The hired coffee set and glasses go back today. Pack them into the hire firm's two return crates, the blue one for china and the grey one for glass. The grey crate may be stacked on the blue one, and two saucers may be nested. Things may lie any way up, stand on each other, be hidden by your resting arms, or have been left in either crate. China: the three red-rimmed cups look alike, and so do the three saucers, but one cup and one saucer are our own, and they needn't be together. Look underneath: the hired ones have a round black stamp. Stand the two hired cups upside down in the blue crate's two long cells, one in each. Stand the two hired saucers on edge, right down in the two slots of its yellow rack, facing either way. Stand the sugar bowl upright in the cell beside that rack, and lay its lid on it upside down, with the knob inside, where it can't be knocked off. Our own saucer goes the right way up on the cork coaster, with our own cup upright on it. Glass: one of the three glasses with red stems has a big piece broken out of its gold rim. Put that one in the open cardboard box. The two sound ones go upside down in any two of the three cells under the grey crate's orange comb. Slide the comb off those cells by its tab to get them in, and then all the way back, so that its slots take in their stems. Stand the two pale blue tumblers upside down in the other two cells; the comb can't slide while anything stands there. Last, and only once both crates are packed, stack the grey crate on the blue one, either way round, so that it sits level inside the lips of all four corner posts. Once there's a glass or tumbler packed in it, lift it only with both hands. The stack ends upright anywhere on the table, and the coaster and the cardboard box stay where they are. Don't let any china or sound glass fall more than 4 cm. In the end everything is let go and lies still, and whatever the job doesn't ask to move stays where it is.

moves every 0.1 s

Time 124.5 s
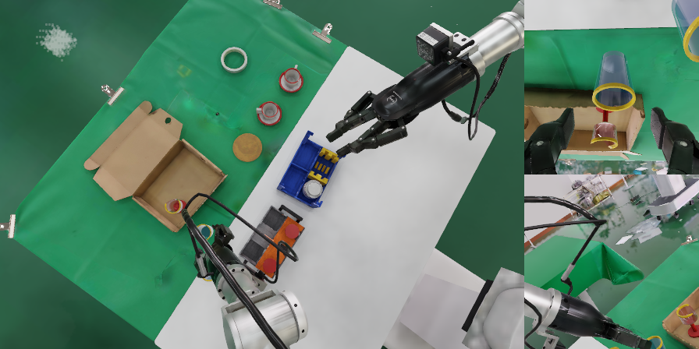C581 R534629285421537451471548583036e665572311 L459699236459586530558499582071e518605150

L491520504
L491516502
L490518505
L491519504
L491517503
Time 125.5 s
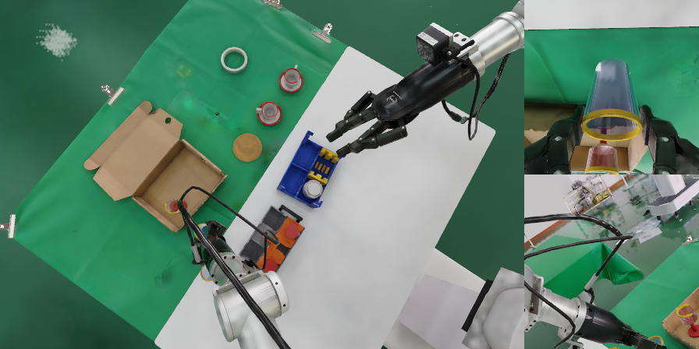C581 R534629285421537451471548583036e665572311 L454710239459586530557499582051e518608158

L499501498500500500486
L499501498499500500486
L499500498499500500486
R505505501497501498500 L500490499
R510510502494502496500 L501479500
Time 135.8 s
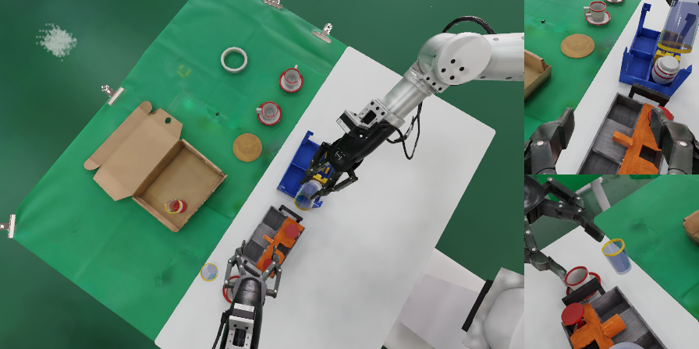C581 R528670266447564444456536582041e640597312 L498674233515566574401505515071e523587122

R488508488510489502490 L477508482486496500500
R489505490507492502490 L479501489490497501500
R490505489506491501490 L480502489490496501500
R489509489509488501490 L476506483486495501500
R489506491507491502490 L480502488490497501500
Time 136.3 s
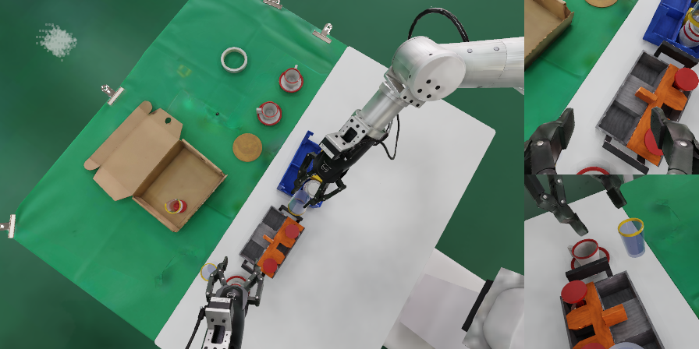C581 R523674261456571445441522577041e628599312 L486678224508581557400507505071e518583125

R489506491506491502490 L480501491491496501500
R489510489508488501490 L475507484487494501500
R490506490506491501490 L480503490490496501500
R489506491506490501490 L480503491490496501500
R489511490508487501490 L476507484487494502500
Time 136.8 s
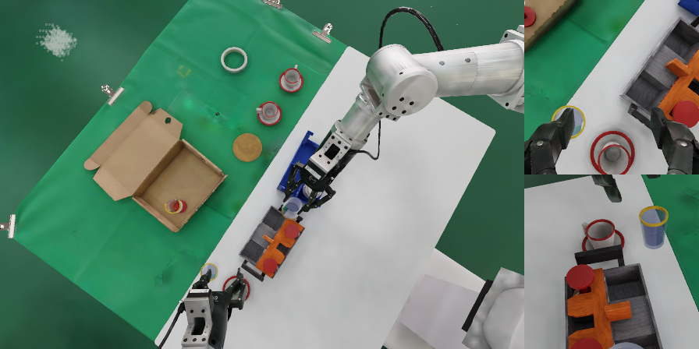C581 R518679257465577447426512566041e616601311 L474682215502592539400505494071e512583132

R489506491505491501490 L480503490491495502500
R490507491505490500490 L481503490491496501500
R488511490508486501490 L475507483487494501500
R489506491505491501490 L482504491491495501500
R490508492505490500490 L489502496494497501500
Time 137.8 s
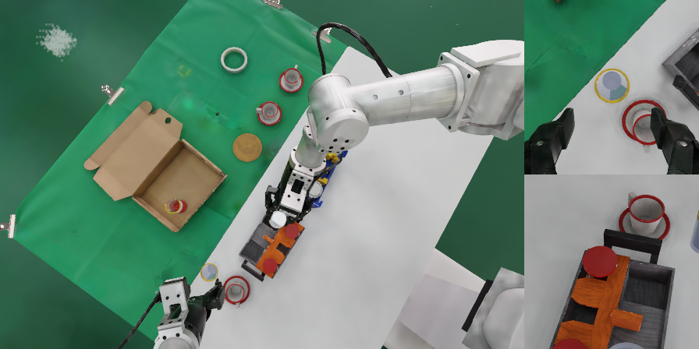C581 R510688248482586452407501537041e590600303 L461685207496598517402499481071e506584143

R494507497503495500490
R497508499
R498507499
R499508500
R500508499
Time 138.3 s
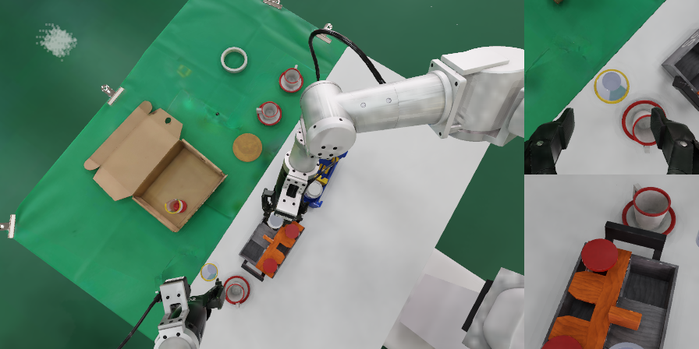C581 R508692248484587453406500533041e587600300 L462685207495598517402499482071e506584143

R500508499
R500507499
R499504499
R499502499
hold
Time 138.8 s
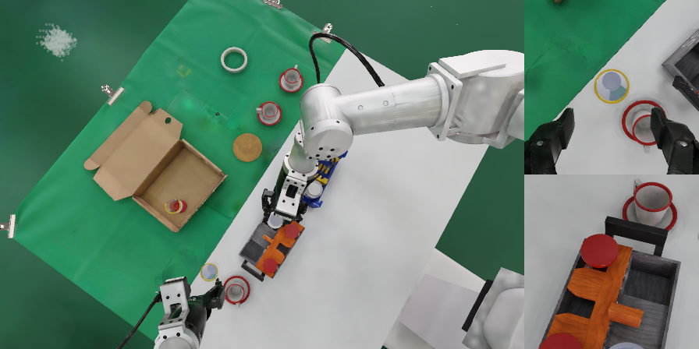C581 R508694247484587453406500533041e586601299 L462685207495598517402499482071e506584143

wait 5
R500505500
R500510500
R500510500
R500508500
R500507500
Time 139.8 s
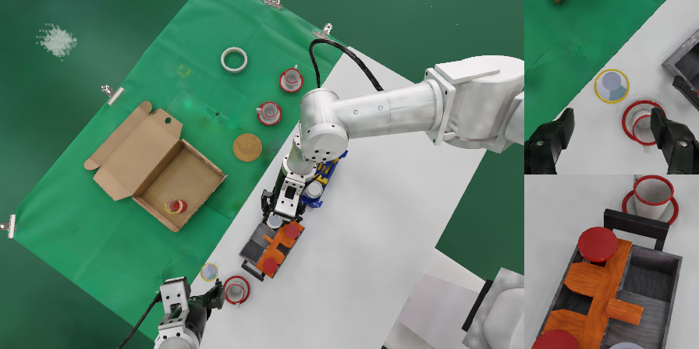C581 R508698247484587453406500533041e586602297 L462685207495598517402499482071e506584143

R501507500
R500510500
R500513500
R501513500
R501511499
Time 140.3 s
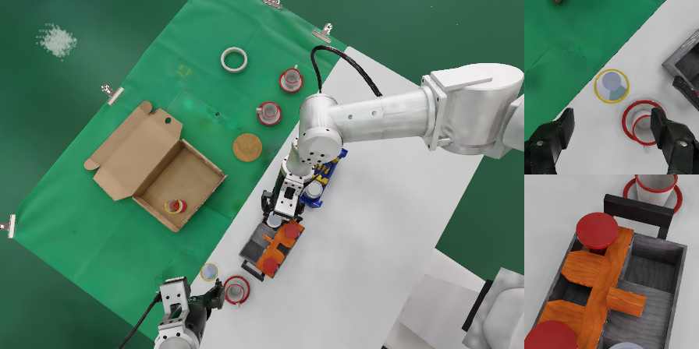C581 R508703248484587453406500533041e585603295 L462685207495598517402499482071e506584143

R500509499
R500506499
R500505500
R500506499
R500507499
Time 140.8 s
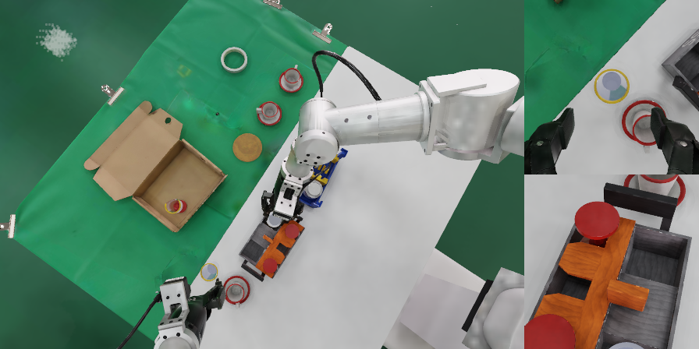C581 R508707248484587454406500533041e584604293 L462685207495598517402499482071e506584143

R500506499
R499502499
hold
hold
hold
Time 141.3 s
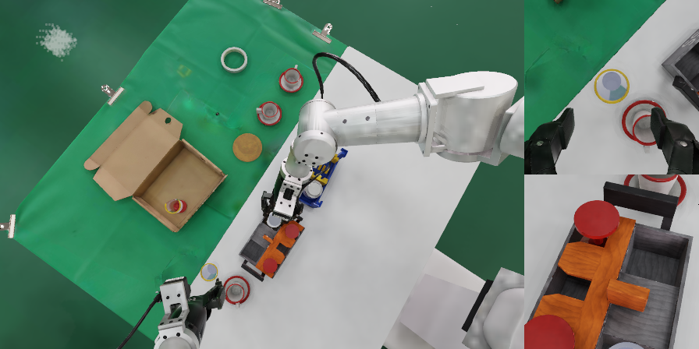C581 R508708247484587453406500533041e584604292 L462685207495598517402499482071e506584143

R500501500500500501515
R500501500500500501515
R501501501500500500511
hold
hold
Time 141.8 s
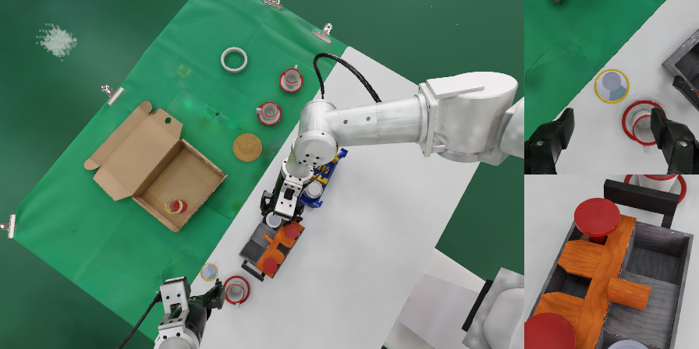C581 R508708247483587453406500533054e584604293 L462685207495598517402499482071e506584143

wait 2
R500490500 L500509502
R500481500 L499518504
R499475502 L501528505
R500473502 L501532505
R501469506 L502533505
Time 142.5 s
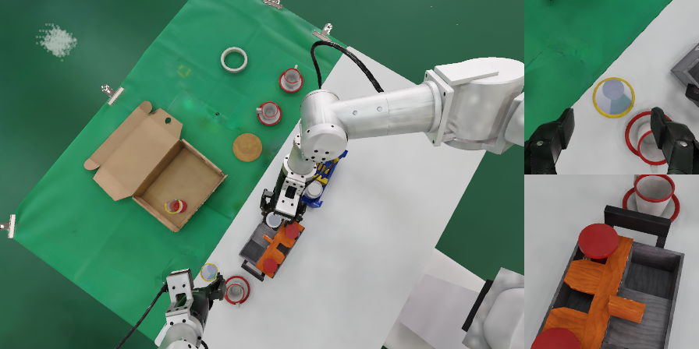C581 R509697248484587453406500533054e586602297 L461697209495598517402498482071e507589147

R502467509 L501532505499500499500
R501471509 L501527504
R501477507 L501522503
R501488504 L500518503
R499496501 L501517503
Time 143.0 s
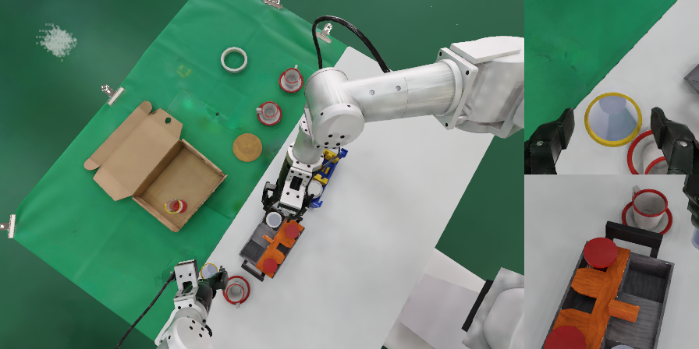C581 R509687251483587453406499533054e588598303 L460708211495599517402499482071e507594154

L501510502
L501503500
L500500501500501500466
L500500501500501500466
L500500501500500500474
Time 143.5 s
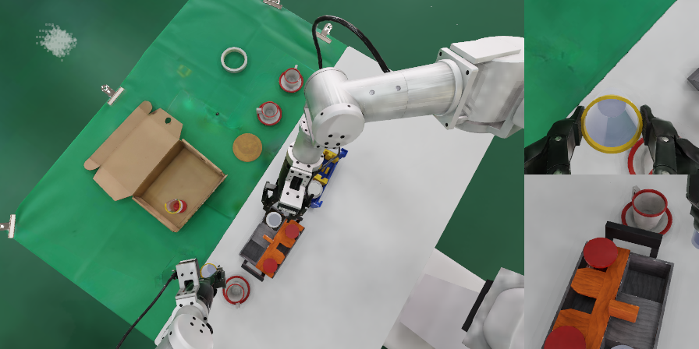C581 R509687251483587453406500533054e588598303 L461710211496599516402499482051e508595155

L500500501500500500486
L501500501500500500486
L501500501500500500486
R500498511501501501500 L500489501
R500496522502502503500 L500479501
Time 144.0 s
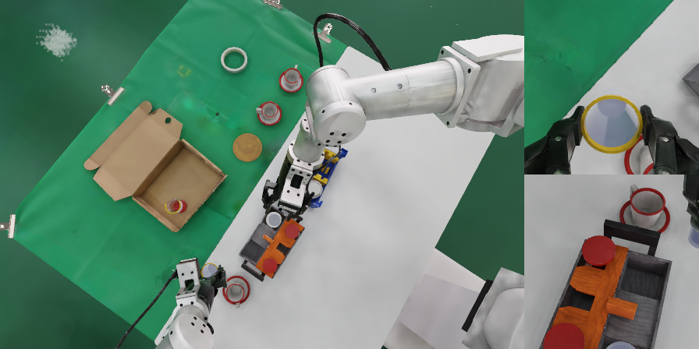C581 R509686252483587453406499533054e589598303 L461709211496599516402499482051e508594155

R499494532502503505500 L501476503503500500490
R499493535502503505500 L505478506505499499490
R500494534502503505500 L508481505505499498490
R499493534503503505500 L515482510508499498490
R500494535503504505500 L521482514511498497490
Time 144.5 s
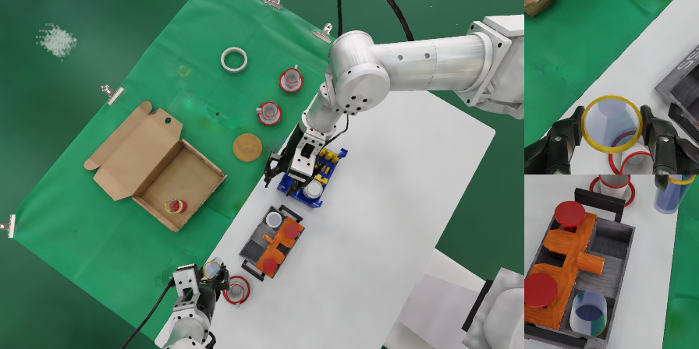C581 R509683269473587458408490538054e598596310 L465698215498597525402503481051e508591147

R499494532502503505500e517501506 L521485513511498497490
R500496524501502503500 L521484514512497497490
R500497518501502502500 L524482515513497496490
R501499515501502502500 L521484512511498497490
R501500508 L520484512511498497490
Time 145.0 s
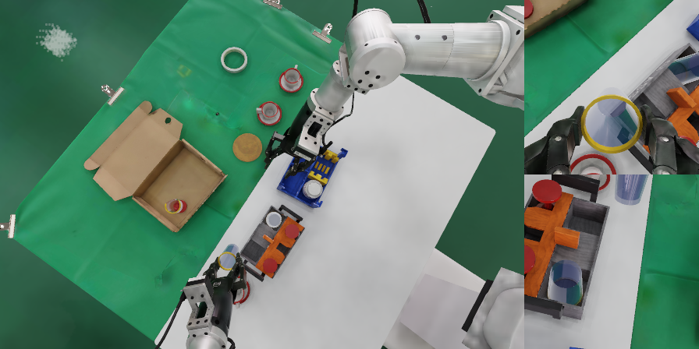C581 R508680282466586462411483542054e604596313 L478688224504588548404516479051e515590133

R501500502 L524482515512498495490
L521485512510498496490
L521485513511498496490
L524483515512498495490
L521486511510498496490
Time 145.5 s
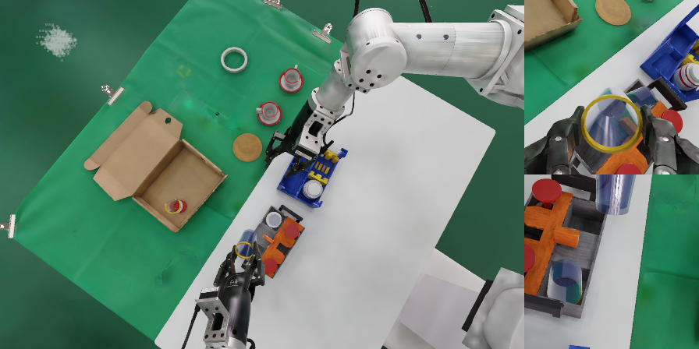C581 R509680282466586462411483542054e605596313 L490679233509575566406529480051e521589126

L521485512511498496490
L524483515512498495490
L522486512510498495490
L522485513511499495490
L524482516512499494490
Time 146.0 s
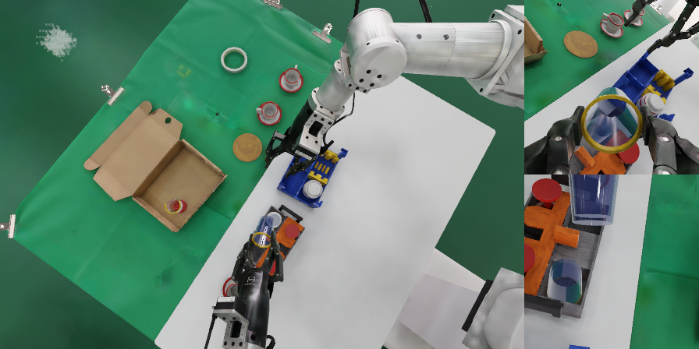C581 R509680282466586462411483542054e605596313 L502670240513558580410540486051e528591121

L522485513510498494490
L523485514511499494490
L525482516512499494490
L522485513510499494490
L522484514511499494490
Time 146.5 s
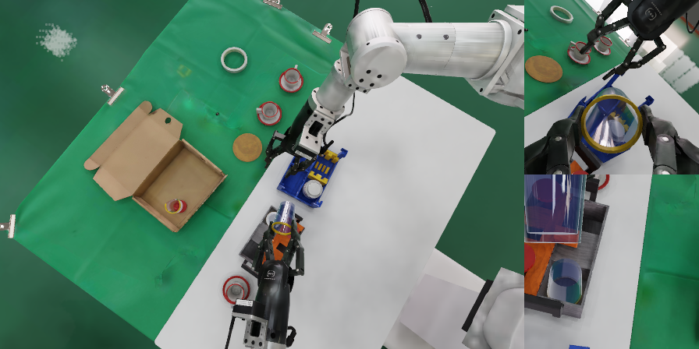C581 R509680282466586462411483542054e605596313 L514661248517539591414551494051e536598121

L523482516513499494490
L522485514511499494490
L522485514510500494490
L524482516512500493490
L521483515511500494490
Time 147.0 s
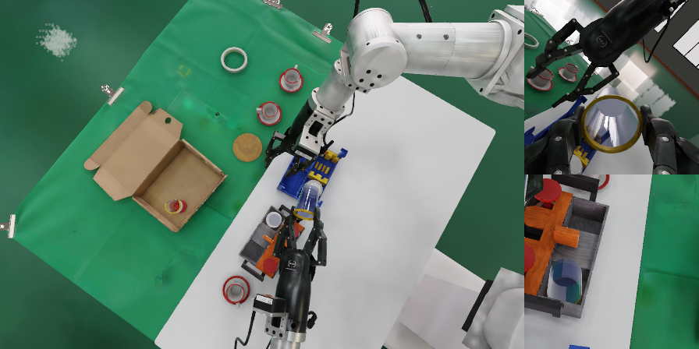C581 R509680282466586462411483542054e605596313 L525653256519519596420560505051e544607125

L518487512509500495490
L514487510508500495490
L513489509507500496490
L511491507506500497490
L509493506504500497490
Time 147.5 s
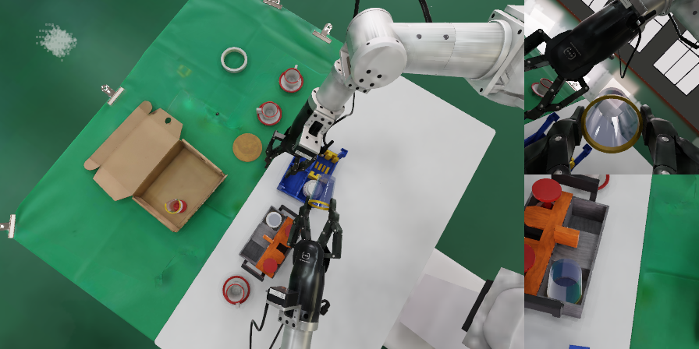C581 R509680282466586462411483542054e605596313 L533647261520503598425564514051e550613130

L505497503502500498490
L505496502502500499490
L505496503503500498490
L506495504503500498490
L505496504503500499490
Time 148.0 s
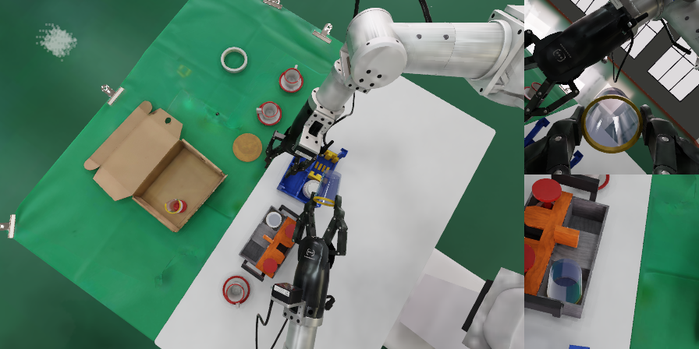C581 R509680282466586462411483542054e605596313 L535645263520498598426565517051e552615132

L506495503503500499490
L504496502
L502497501
L501498500
hold
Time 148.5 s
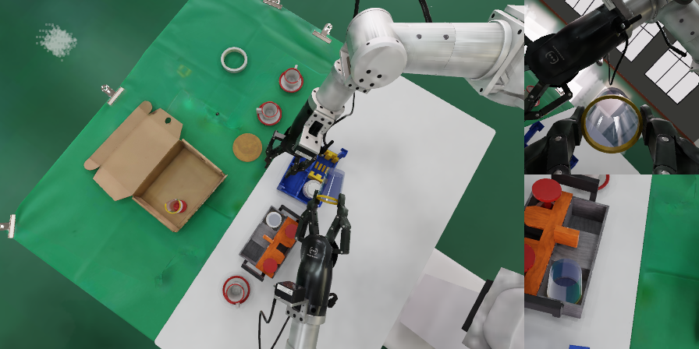C581 R509680282466586462411483542054e607596313 L536644263520496598427565518051e553615133

hold
R506495500500498503500
R511490500499497507500
R520483500498496511500
R526478499497495514500
R530476500497494515505
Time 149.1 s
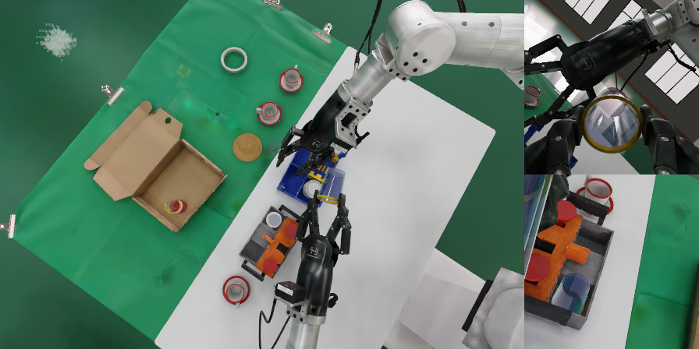C581 R517671281453577456413467535055e624595315 L536644263520496598427566518051e553615132

R531477500497494516505
R531477501497495516505
R532478502498496515500
R532478502499496516500
R532478501498497516500
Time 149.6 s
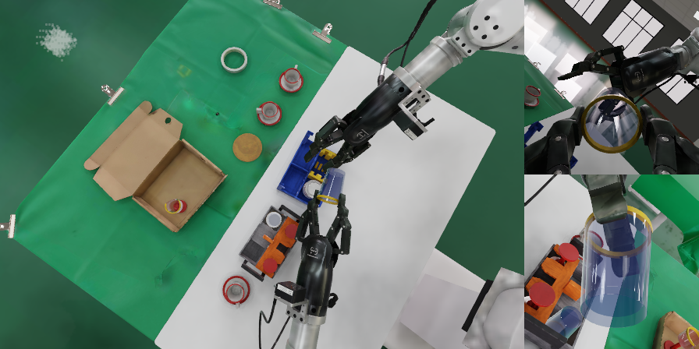C581 R531656281436556447425440528060e651589313 L536644263520496598427566518051e553615132

R533479502498498515500
R533480502499498515500
R532482501499497514500
R531483502499498513500
R523488502499499510500
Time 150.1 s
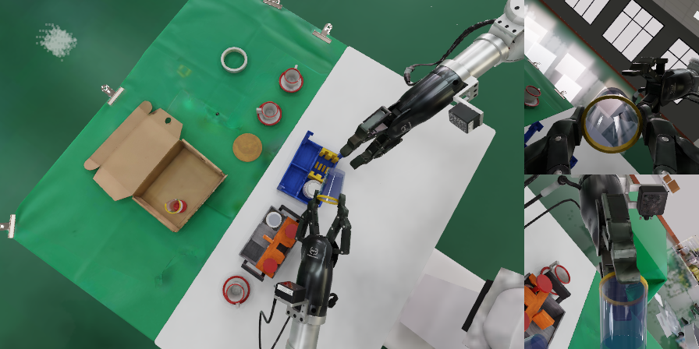C581 R546643281426535443444421524060e665584306 L536644263520496598427566518051e553615132

R517494501499499506500
R507496501499500503500
R502500502
hold
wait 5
R494502494
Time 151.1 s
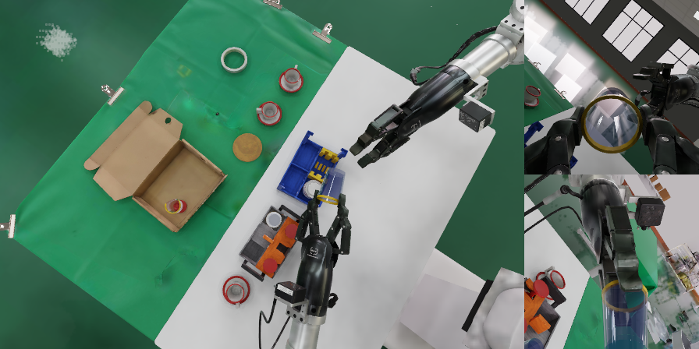C581 R548642281425532442447419525060e667585304 L537644263520496598427566518051e553615132

R487505489
R482506484499499501500
R480506483
R482505485
R484504487
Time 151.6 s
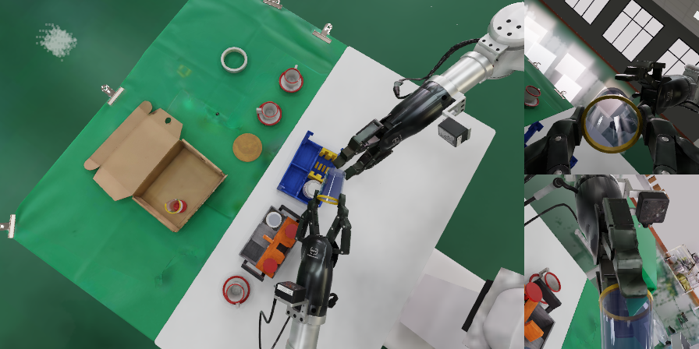C581 R540646274425531442447419525060e664591303 L537644263520496598427566518051e553615132

R491502492
R497500497
R500500499499500500467
R500500499499500500467
R500501499500500500476
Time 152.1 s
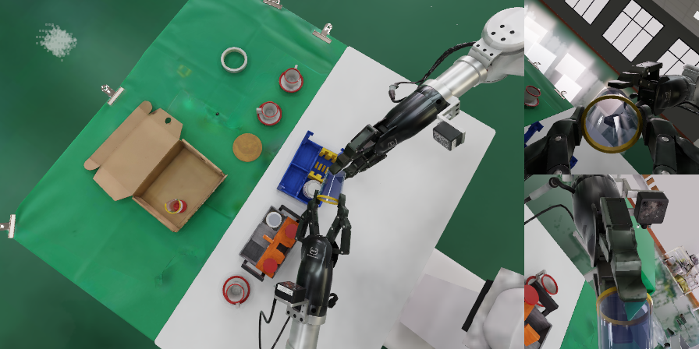C581 R539646273425530442447419526041e662593303 L536644263520496598427566518051e553615132

R500501499500500500487
R500501500500500500487
R500500500500500500487
L500500501500500499522
L500500501500500499522
L500501500500500500518
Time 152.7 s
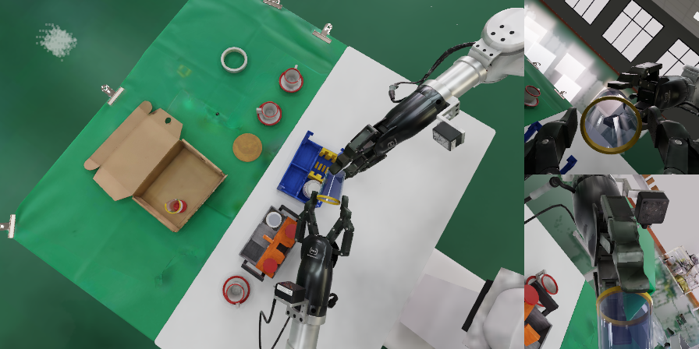C581 R539646273425530442447419526041e662593303 L536644263520496598427566518068e553615132

L500501500500500500507
hold
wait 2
L498501490
L496501480
L492504472
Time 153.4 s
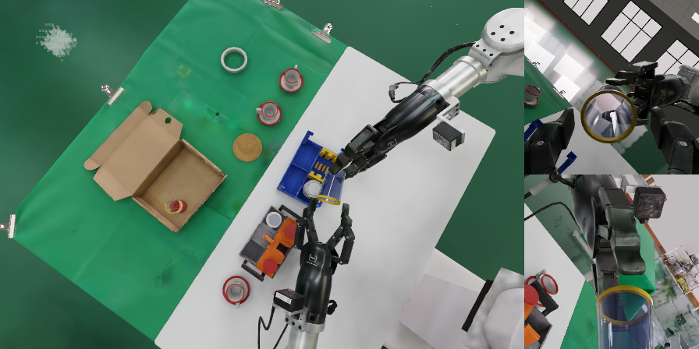C581 R539646273425530442447419526041e662593303 L536644260521495598427566519071e553614131

L491504470
R497503497504498501490 L488504469496498501500
R495505494507496503490 L485503469493496501500
R491504490509495505490 L482501469491495502500
R489506489510495505490 L480501469489494503500
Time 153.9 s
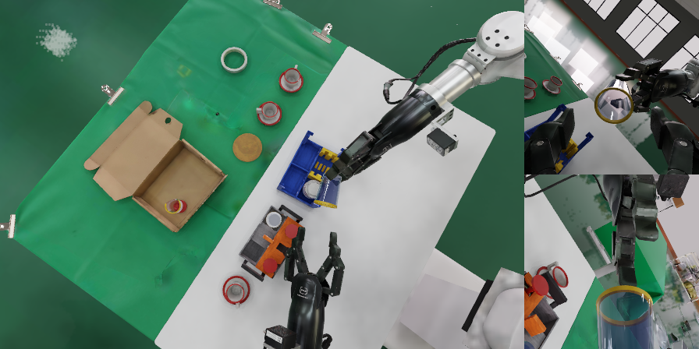C581 R537649270427534441449415514041e660595303 L528645243514506599425566507071e554604119

R489504490509495505490 L482500473489495502500
R490504490510494505490 L484500473489495502500
R489505489511494505490 L481501471489494503500
R489504489510494505490 L482501471489495502500
R489505488510494506490 L482501471488495502500
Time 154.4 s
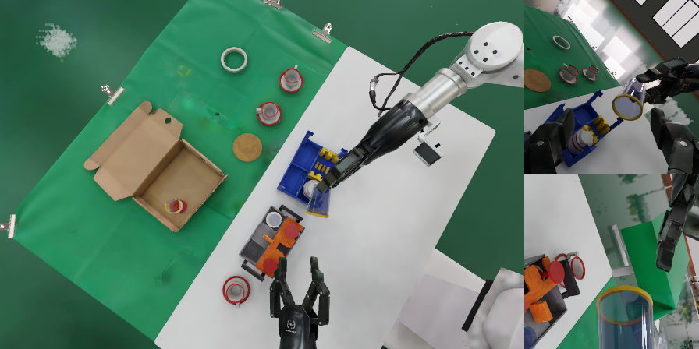C581 R532653265430540441456410491041e656598303 L517645229503526597423563486071e555586107

R488506488511493506490 L481500471488494503500
R490505489509494505490 L485500475490495502500
R487505488511493507490 L489501480492496501500
R486508485514491507490 L489501482492497501500
R484507483514490508490 L494500489495499501500
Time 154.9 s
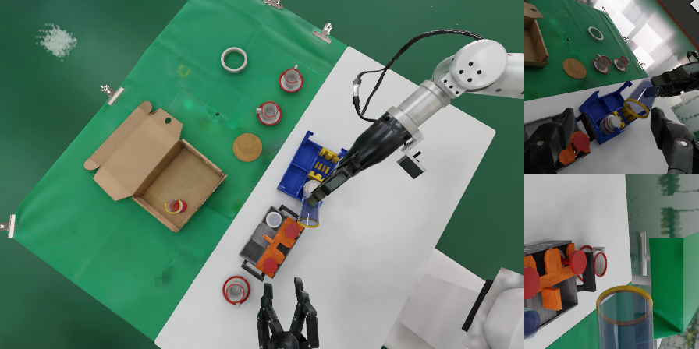C581 R526658259434546441469411465041e650602303 L510645218495540591423557470071e556573102

R484507484514489508490 L499499497
R484508484514489508490
R484507484514489508490
R484508483513489508490
R484508483513488508490
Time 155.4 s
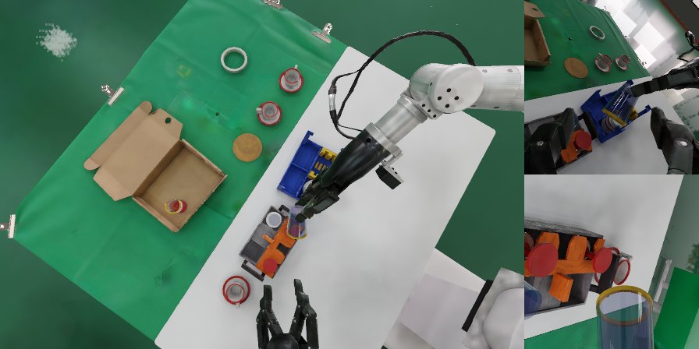C581 R519664251439553441491422439041e640607303 L510645218495541591423557470071e556571101

R484509484513488507490
R484509484513488507490
R485509484512488507490
R486510484512487507490
R485510484512487507490
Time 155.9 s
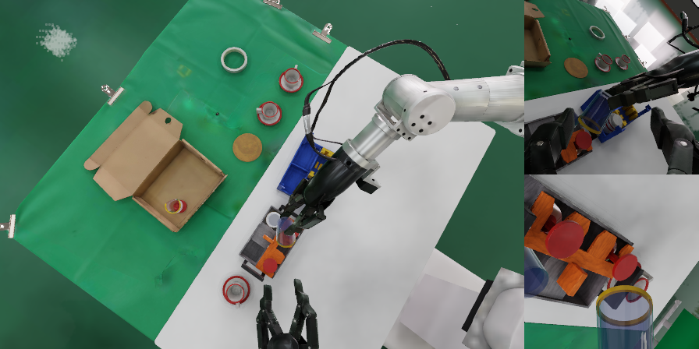C581 R512670243445560441517439422041e627611302 L510645218495541591423556470071e556571101

R484510484512487507490
R485510484512486507490
R486510485512486507490
R485511485512487507490
R485511485511486507490
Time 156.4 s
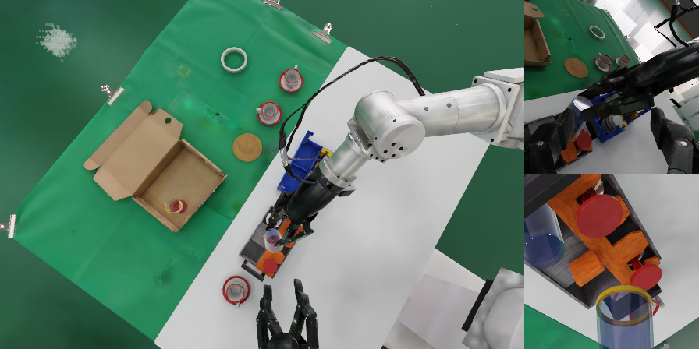C581 R505676235452566443544462419041e613612299 L510645218495541591423556470071e556571101

R485510484511485507490
R485511486511486506490
R486511485510486506490
R486511486510485506490
R485511486511485506490
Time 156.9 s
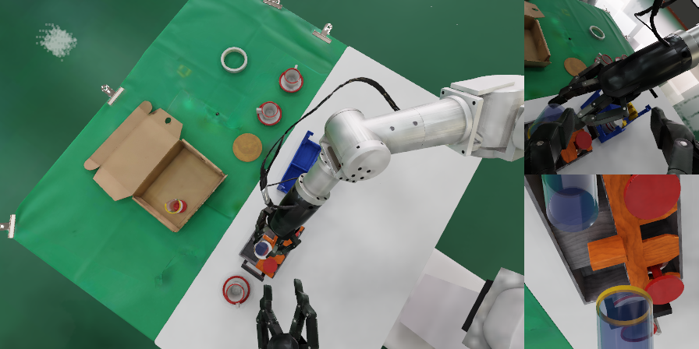C581 R498682228459572444569484429041e598611295 L510645218495541591423556470071e556571101

R484511486511485506490
R487512488508487505490
R490512492506491504490
R493511494505493503490
R495506495503496502490
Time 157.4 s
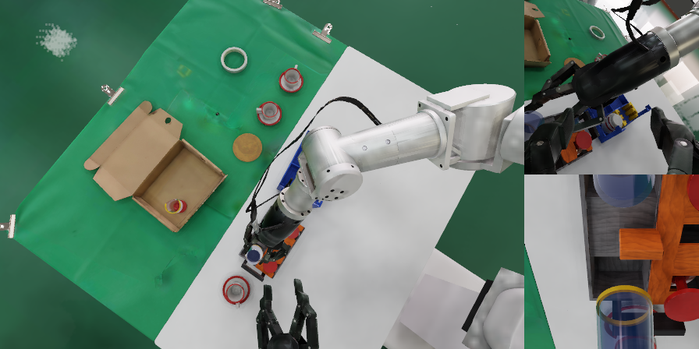C581 R493688222464576446582498443041e588609290 L510645218495541591423556470071e556571101

R497506499
R498507500
R500508499501499500490
R500507498
R499508499
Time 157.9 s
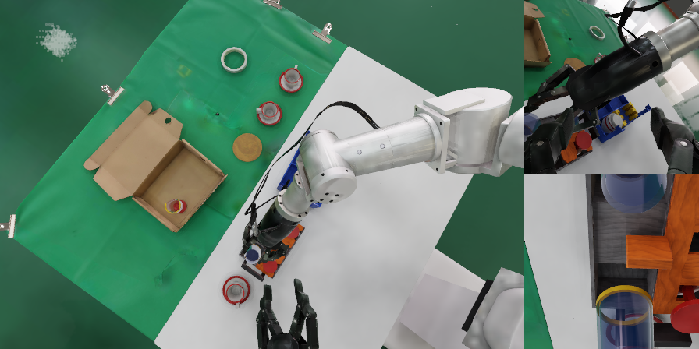C581 R493692222464576447583500444041e587609288 L510645218495541591423556470071e556571101

R499508499
R500505499
hold
hold
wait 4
R500504500
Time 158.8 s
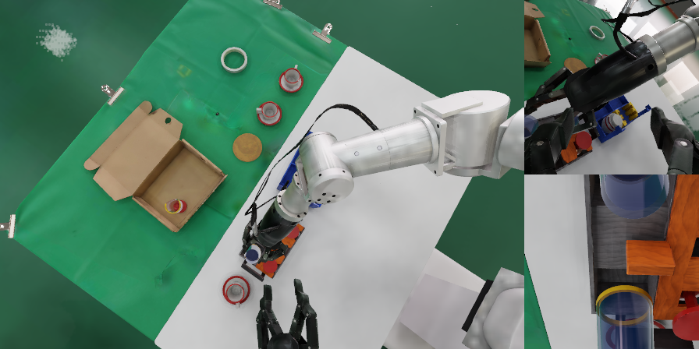C581 R492693222464576446583500444041e586610287 L510645218495541591423556470071e556571101

R501509500501500499490
R501510501
R500508501
R500507501
R500506500
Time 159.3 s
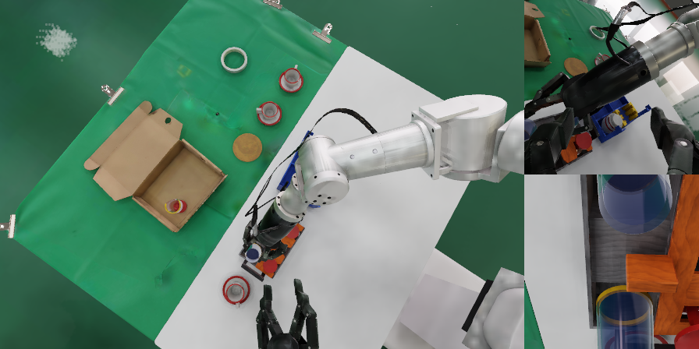C581 R493698222465577447583499444041e586610285 L510645218495541591423556470071e556571101

R500510500
R500513500
R500514501
R500511501
R500509501
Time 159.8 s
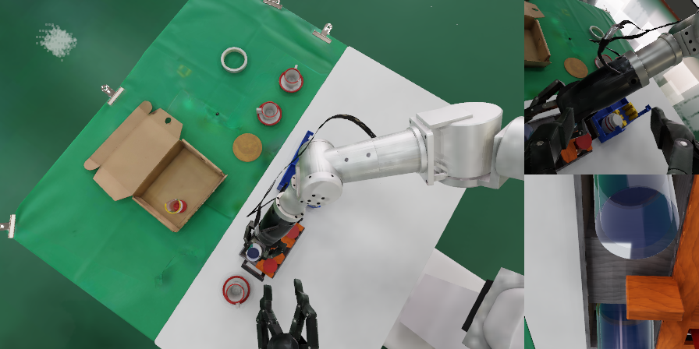C581 R493704222465577447583500444041e585611283 L510645218495541591423556470071e556571101

R500506500
R499506500e497497501
R499506500e496497501
R500508503
R499506501
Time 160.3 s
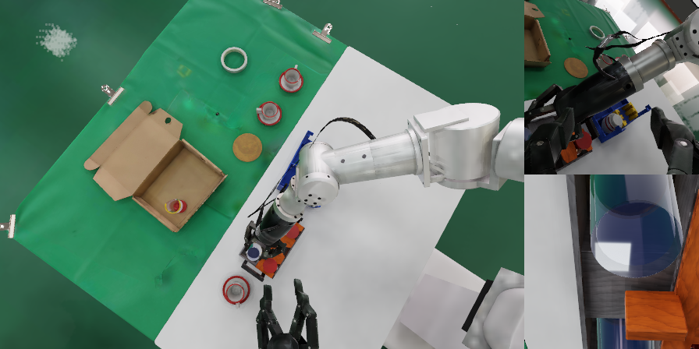C581 R493707222465577447583499444041e584611282 L510645218495541591423556470071e556571101

R499503501
hold
hold
hold
R500501501500500500515
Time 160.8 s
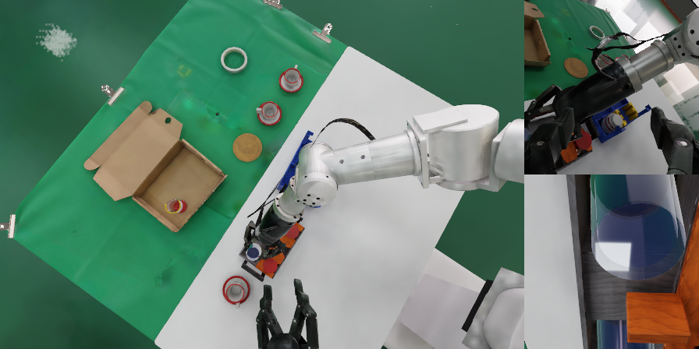C581 R493707222465577447583499444042e583611281 L510645218495541591423556470071e556571101

R500500501500500500515
R500500500500500500512
hold
hold
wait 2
R500490500
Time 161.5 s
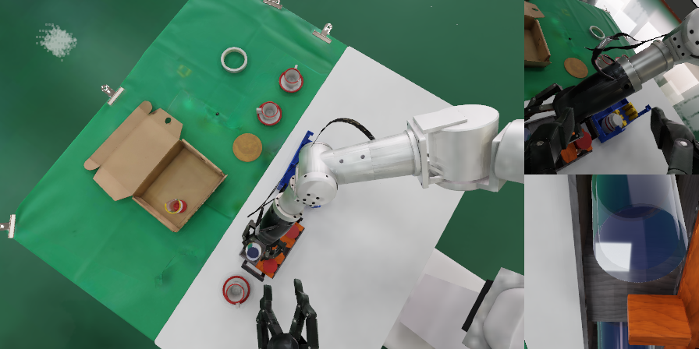C581 R493707222465577447582499443055e584611282 L510645218495541591423556470071e556571101

R500480500
R501475505500501500500
R502474510
R504481522502504499500
R505487531502508498500
